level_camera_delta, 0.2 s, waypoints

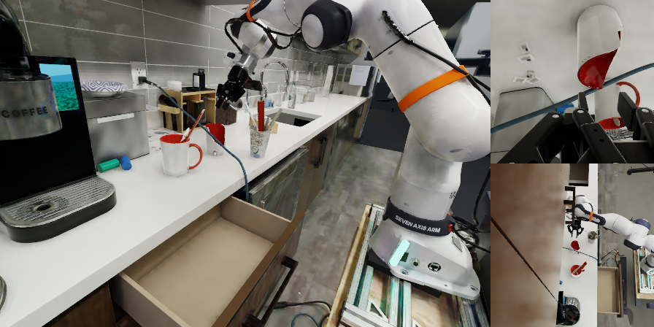R -78 175 951, -39 80 -45, 72 -3 -69, 36. Camera 554, 4 40 92, 100 -9 0

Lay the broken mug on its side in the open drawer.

R494515528500501495499
